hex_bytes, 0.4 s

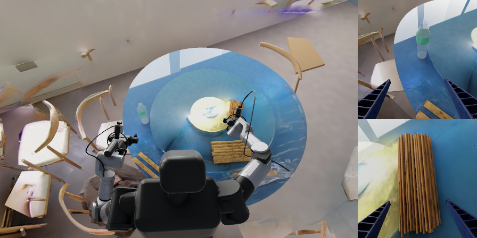R 386 1297 737, 19 72 66, 96 0 -28, 103. L -325 1118 553, 7 56 83, 100 0 -8, 103. Camera 1348, -1 86 50, 100 1 0

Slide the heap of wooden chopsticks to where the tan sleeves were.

7CB7E98818378067D0000800800800800800800000
